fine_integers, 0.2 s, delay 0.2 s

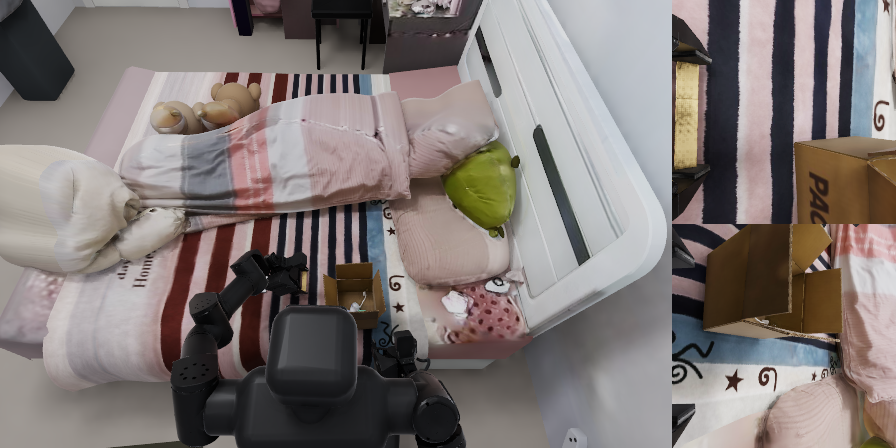R 265 -221 135, 82 15 -55, 17 -99 -2, 105. L 510 65 12, 2 -64 -77, -100 -2 0, 88. Camera -108 -39 1360, 55 -1 -83, 0 -100 1
26460,-22067,13470,-26773,-2180,-14371,10460,50980,6539,1184,18386,-18075,6692,8842

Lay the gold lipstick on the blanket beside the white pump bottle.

26460,-22067,13470,-26773,-2180,-14371,10460,50891,6564,787,18314,-18132,6652,10304
